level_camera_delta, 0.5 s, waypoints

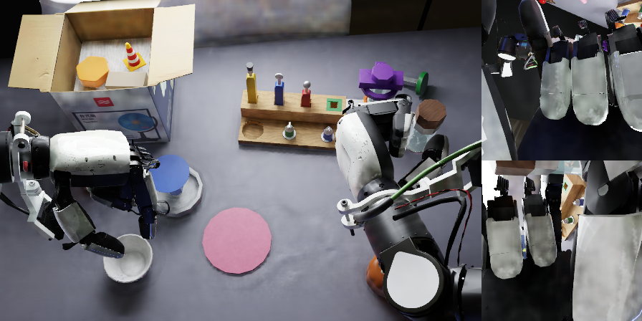R 187 568 337, 54 71 46, 64 0 -77, 27, tips 40 97 67, 43 45 73, 22 73 5, 37 71 -9, 48 71 -25. L -174 578 206, 54 23 -81, 82 8 56, 23, tips 45 -96 69, 44 -46 72, 22 -72 11, 34 -72 -3, 47 -70 -18. Camera 712, -7 88 47, 100 8 0

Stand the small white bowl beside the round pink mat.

R502499500500500500491t500500500i500500500l500500500 L435577494569500502491t500503499i500499500
